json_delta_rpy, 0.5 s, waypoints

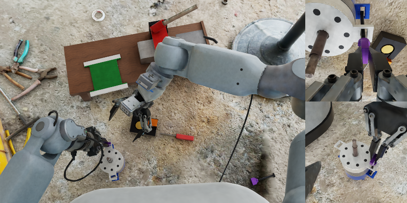R 298 95 268, -54 54 -64, 71 71 0, 101. L 279 156 156, 5 -34 -94, 99 14 0, 8. Camera 104 7 1197, 29 -2 -96, -5 -100 0

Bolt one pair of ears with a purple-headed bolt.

{"right": {"rotation": {"roll": -0.1, "pitch": 0.0, "yaw": -0.1}, "grip": 1.00}, "left": {"position": {"x": 0.1, "y": 0.9, "z": -8.3}, "rotation": {"roll": 0.2, "pitch": 0.0, "yaw": -0.1}, "grip": 0.00}}
